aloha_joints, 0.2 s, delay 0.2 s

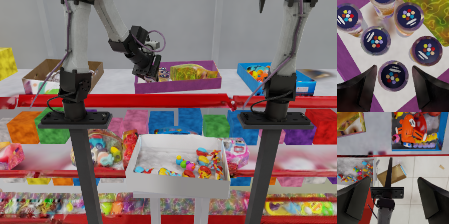R joints -10 84 111 -88 -5 -9, 270 -352 705, 49 -1 -87, -1 -100 0, 87. L joints -29 103 43 23 0 0, 375 103 410, 70 -38 -60, -48 -88 0, 62. Camera -697 13 763, 90 1 -44, 1 -100 0
[-0.508, 1.804, 0.756, 0.401, -0.007, -0.005, 0.72, -0.183, 1.473, 1.932, -1.529, -0.079, -0.154, 1.00]

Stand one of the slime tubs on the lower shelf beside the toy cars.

[-0.508, 1.804, 0.759, 0.395, -0.007, -0.005, 0.68, -0.183, 1.473, 1.932, -1.529, -0.079, -0.154, 1.00]
